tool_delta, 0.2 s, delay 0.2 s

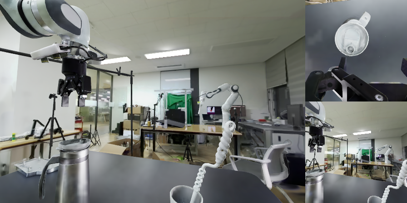R -280 -11 432, 0 100 -1, -90 0 43, 85. Camera 352, 0 -7 100, 100 0 0

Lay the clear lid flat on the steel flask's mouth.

R499499500500500499500
